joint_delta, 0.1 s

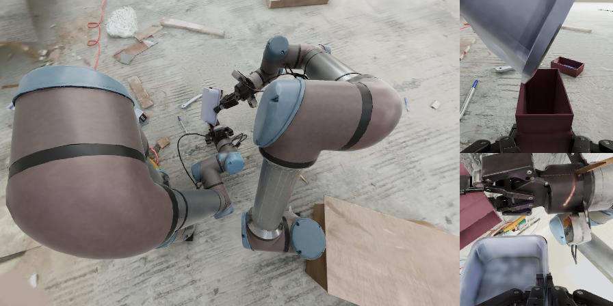R joints 88 -57 81 -39 -40 -127, 465 81 227, -59 79 -16, -68 -37 64, 5. L joints 25 -75 149 -166 -32 93, 460 104 60, 76 35 -54, 41 -91 0, 54. Camera 79 -3 754, 34 4 -94, 5 -100 -2

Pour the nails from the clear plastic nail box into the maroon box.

R495516490525500470496 L500500500500500500460
